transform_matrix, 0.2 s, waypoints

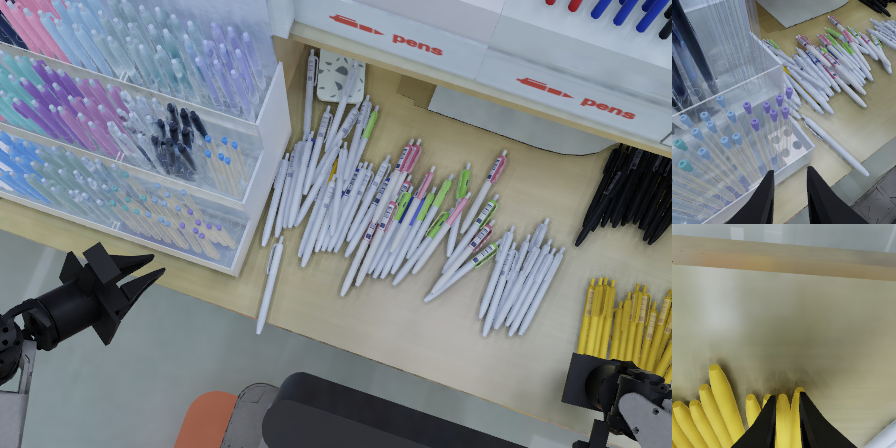R 325 -253 20, 19 7 -98, -9 99 5, 15. L 255 328 182, 72 -49 -50, -57 -82 0, 20. Camera 154 53 1193, 22 7 -97, 32 -95 0
right matrix: -0.977 -0.094 0.193 0.325 -0.082 0.994 0.071 -0.253 -0.198 0.053 -0.979 0.020; gripper: 0.015
left matrix: 0.410 -0.566 0.715 0.255 -0.286 -0.825 -0.488 0.328 0.866 -0.004 -0.500 0.182; gripper: 0.020

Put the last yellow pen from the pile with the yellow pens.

right matrix: -0.979 -0.092 0.183 0.321 -0.079 0.994 0.078 -0.241 -0.189 0.062 -0.980 0.050; gripper: 0.014
left matrix: 0.410 -0.566 0.715 0.255 -0.286 -0.824 -0.488 0.329 0.866 -0.004 -0.500 0.182; gripper: 0.021
